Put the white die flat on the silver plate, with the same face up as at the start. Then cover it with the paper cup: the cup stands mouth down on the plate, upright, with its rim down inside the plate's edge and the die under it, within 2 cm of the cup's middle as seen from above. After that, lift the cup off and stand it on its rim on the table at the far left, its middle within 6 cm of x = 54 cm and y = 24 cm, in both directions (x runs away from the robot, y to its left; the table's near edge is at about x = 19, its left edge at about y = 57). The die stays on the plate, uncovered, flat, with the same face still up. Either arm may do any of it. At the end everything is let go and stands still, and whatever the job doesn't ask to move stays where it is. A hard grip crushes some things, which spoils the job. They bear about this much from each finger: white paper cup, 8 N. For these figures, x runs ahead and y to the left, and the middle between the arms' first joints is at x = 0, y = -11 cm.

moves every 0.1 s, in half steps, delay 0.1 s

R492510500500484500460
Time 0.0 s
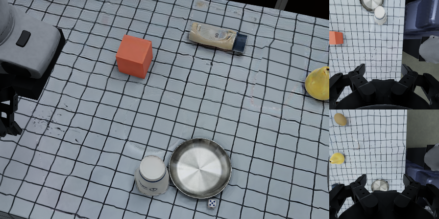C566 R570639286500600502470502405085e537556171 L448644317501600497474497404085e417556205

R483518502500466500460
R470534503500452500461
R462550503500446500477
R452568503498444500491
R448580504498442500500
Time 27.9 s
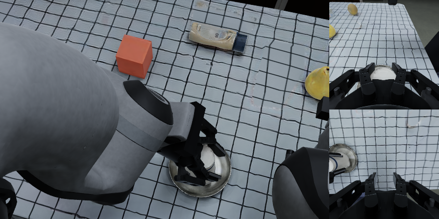C566 R565673294500600500595500470040e553549193 L529696308572567481475500403044e454557263

L511530513
L511526513
L511522513
L511520513
L511520513
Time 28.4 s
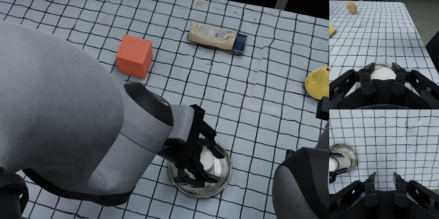C566 R565673294500600500595500470040e553549193 L529697308571567481474500403044e456558264

L511520513
L509518513
L506516510
L502510507500502500531
L501502502500500500531
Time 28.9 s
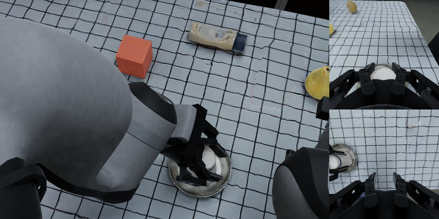C566 R565673294500600500595500470040e553549193 L530699310572567481474500403044e457559266

L496502499500500500530
L497498495500500500518
L499494498500500500506
L499492498
L499492498
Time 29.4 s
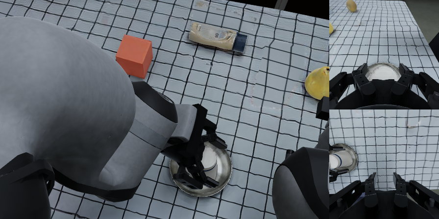C566 R565673294500600500595500470040e553549193 L530700310572567480474500404075e458560267

L499492498
L499492498
L499494498
L499494498
L499494498
L499494498
L499494498
L497496497
L497500497
L495502497
L497502497
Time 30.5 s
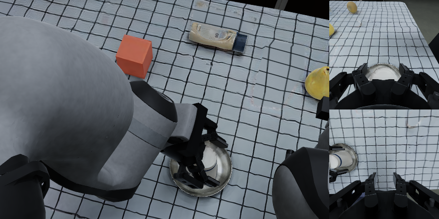C566 R565673294500600500595500470040e553549193 L530700310572567481474500404074e458560266

hold
hold
hold
hold
L500500502500500500470
L500500502500500500470
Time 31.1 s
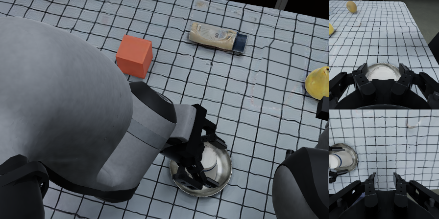C566 R565673294500600500595500470040e553549193 L530700310572567481474500404074e457560266

L500500502500500500470
L500500502500500500485
hold
hold
hold
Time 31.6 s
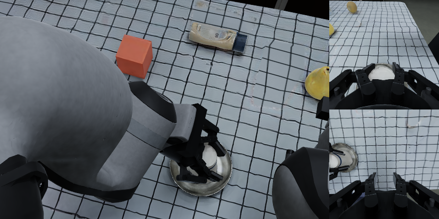C566 R565673294500600500595500470040e553549193 L530699310572567481474500403044e457559266

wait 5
L500482500
L500460500
L488422507
L476390515
L453392532
L434408542
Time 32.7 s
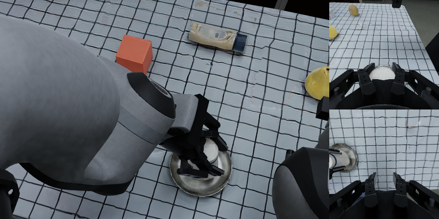C566 R565673294500600500595500470040e553549193 L529692312571567480474499404044e453557263

L423432545
L419462546498496500500
L421482547498494500500
L423494547496492499500
L425498548498492500500
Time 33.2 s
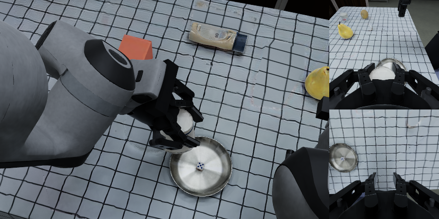C566 R565673294500600500595500470040e553549193 L516681323572567484478501402044e441552260

L426496550498492500500
L426496552499494498500
L425496554499494498500
L426496558499494498500
L427496563500494498500
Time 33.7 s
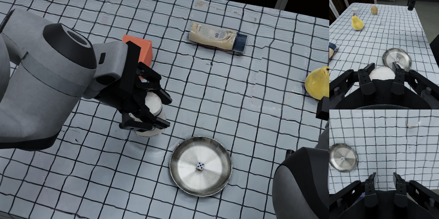C566 R565673294500600500595500470040e553549193 L499681334573567490487499401044e437552262

L429498565500494498500
L428502567500496500500
L428506569500496500500
L427512571500496502500
L427516571500496502500
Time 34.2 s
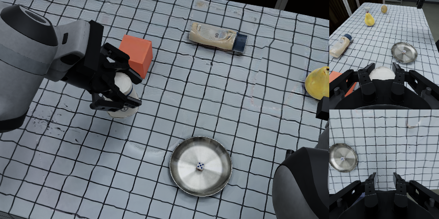C566 R565673294500600500595500470040e553549193 L486679343575566496495500400044e435553264

L427520571500496502500
L427524571500496502500
L426528571500496502500
L426530571501498502500
L426536571502498500500
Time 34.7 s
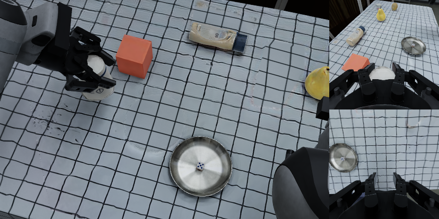C566 R565673294500600500595500470040e553549193 L471681356575567503504499400044e434556271

L427540571502498500500
L432542568502498500500
L434546569502496500500
L436548569502494500500
L451542560
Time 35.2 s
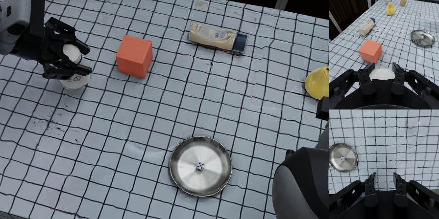C566 R565673294500600500595500470040e553549193 L458686365574567506509499400044e435560279

L460542556502494499500
L469540552505494497500
L474540547505494497500
L485530538505496497500
L490530533
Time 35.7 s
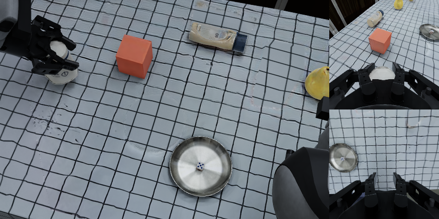C566 R565673294500600500595500470040e553549193 L450692372572568510515498401044e435565287

L495528530505502497500
L497526528505502495500
L498528526505502495500
L498524524505502495500
L501526523505504497500
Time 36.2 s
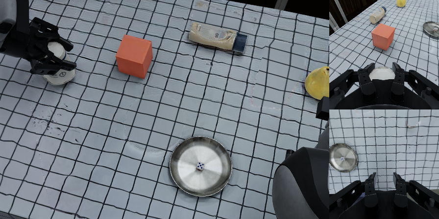C566 R565673294500600500595500470040e553549193 L448696373572568510517497401044e435567290

L503526521507504498500
L505524522507504498500
L507520520507502496500
L506516520505502495500
L506512520505502495500
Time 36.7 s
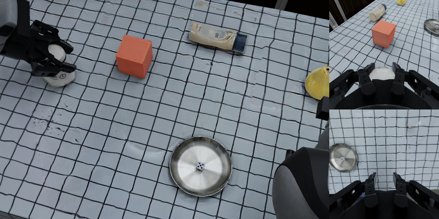C566 R565673294500600500595500470040e553549193 L447699374572568510516498401044e436569292

L506508520505502497500
L506508520507502498500
L506508520507502498500
L506508516505502497500
L504508511
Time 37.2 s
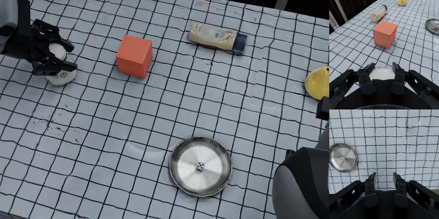C566 R565673294500600500595500470040e553549193 L448699375573567511516499401044e436570293

L501506506
hold
hold
hold
hold
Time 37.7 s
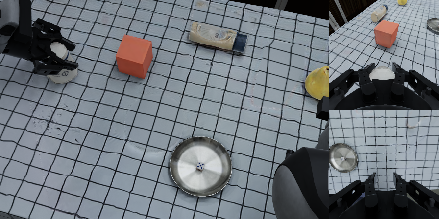C566 R565673294500600500595500470040e553549193 L448700377574567511515500401044e436572295

L501498496
L501498496
L501498496
L501498496
L501498496
L501498496
L501498496500500500540
L501498496500500500540
L501498496500500500540
L500498498500500500528
L500496498500500500517
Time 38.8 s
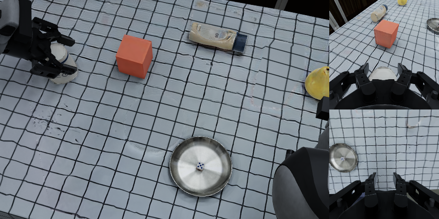C566 R565673294500600500595500470040e553549193 L448700376574567511515500401074e436572295

L500496498500500500505
hold
hold
hold
hold
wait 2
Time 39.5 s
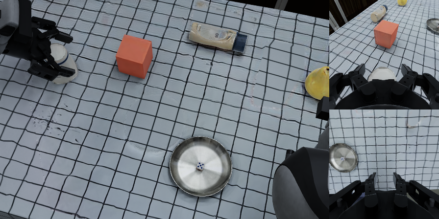C566 R565673294500600500595500470040e553549193 L448700376574567511515500401085e436571295

hold
L488486499
L476472496
L456448494
L437426487
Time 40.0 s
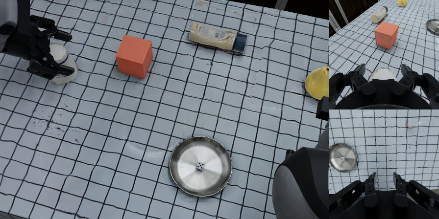C566 R565673294500600500595500470040e553549193 L447697377574566513516501401085e435570293

L432418482
L435416480
L447432479
L461448480494502501500
L478472482492502500500
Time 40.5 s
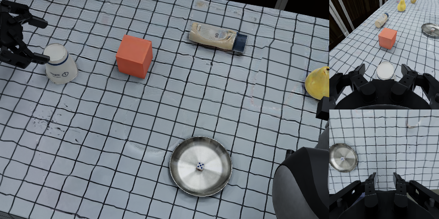C566 R565673294500600500595500470040e553549193 L436685376574566514516503401085e430564287

L487490485491504502500
L493500488491504502500
L495504488491504502500
L494504490491502502500
L494504490491502502500
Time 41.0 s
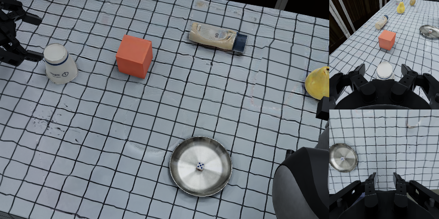C566 R565673294500600500595500470040e553549193 L435682375574566514516503401085e429563285

L493504494493502502500
L493502496
L494500501
L497500505
L499500506
